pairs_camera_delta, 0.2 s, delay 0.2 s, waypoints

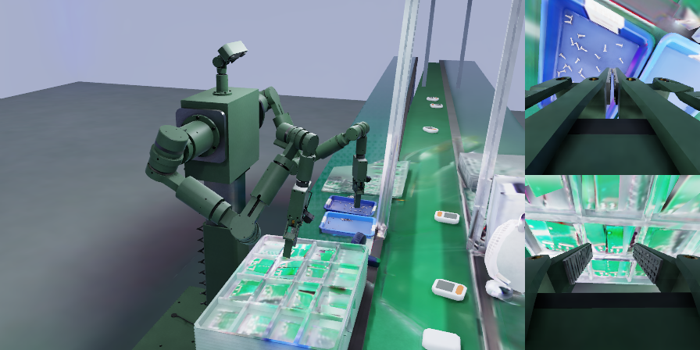R 83 225 1469, -15 91 38, -28 33 -90, 64. L 416 128 2125, 0 94 34, 6 34 -94, 4. Base. Head 0 51. Camera 901, 0 -94 -34

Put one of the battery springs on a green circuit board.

R: position x=+0 y=+0 z=+0 rotation rx=+0.0 ry=-0.1 rz=-0.1 grip=-1 | L: position x=-3 y=-2 z=-5 rotation rx=-0.1 ry=+0.6 rz=+0.0 grip=-3 | base forward=+0 left=+0 turn_left=+0.0 | head pan=+0.0 tilt=-0.9
